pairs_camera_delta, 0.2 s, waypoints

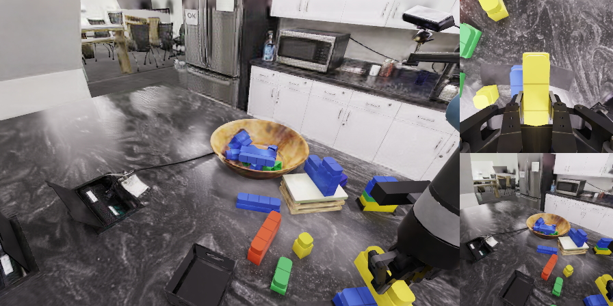R 268 216 370, -4 82 57, 100 -2 10, 29. Camera 509, 4 -82 -57

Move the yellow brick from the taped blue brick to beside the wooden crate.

position x=-1 y=-2 z=-1 rotation rx=+0.0 ry=-0.2 rz=+0.2 grip=-29
